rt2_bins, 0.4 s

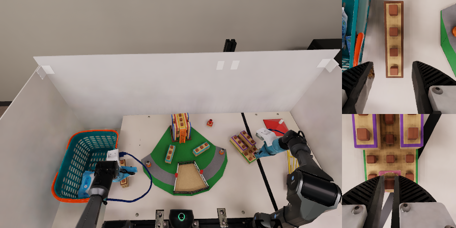R 325 -374 67, 25 13 -96, 45 -89 0, 13. L 213 306 91, 25 6 -97, 21 -98 0, 49. Camera -80 70 905, 63 0 -78, -2 -100 -1

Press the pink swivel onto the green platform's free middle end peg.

0 129 129 124 127 133 119 255 128 128 128 128 129 129 118
